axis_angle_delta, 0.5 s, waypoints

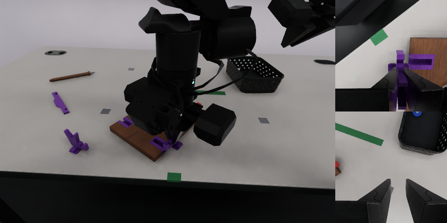R 301 -255 194, 41 14 -90, 33 -94 0, 21. L 135 -10 60, 0 -1 -100, 59 81 0, 8. Camera -110 -2 301, 80 2 -60, 4 -100 2

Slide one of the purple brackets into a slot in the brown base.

right position: 0.0 0.0 0.0; rotation: 0.01 0.70 -0.72 0.1; gripper: 2.0
left position: -0.1 0.0 -1.9; rotation: 0.14 0.04 -0.99 0.6; gripper: 0.0
